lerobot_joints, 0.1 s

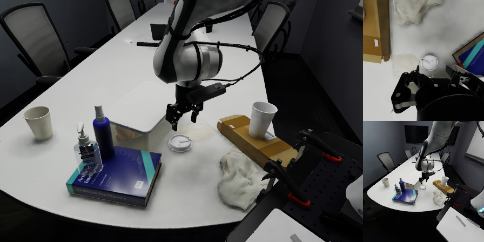R joints 27 46 -22 -116 40 153 -23, 562 28 95, -3 4 -100, 7 100 3, 87. Camera 79 543 610, 57 -59 -57, -70 -72 5
{"j1.pos": 27.4, "j2.pos": 46.0, "j3.pos": -22.4, "j4.pos": -115.6, "j5.pos": 40.1, "j6.pos": 153.3, "j7.pos": -22.7, "grip.pos": 99}

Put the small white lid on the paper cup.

{"j1.pos": 27.9, "j2.pos": 47.8, "j3.pos": -22.2, "j4.pos": -114.0, "j5.pos": 38.7, "j6.pos": 155.9, "j7.pos": -25.0, "grip.pos": 100}
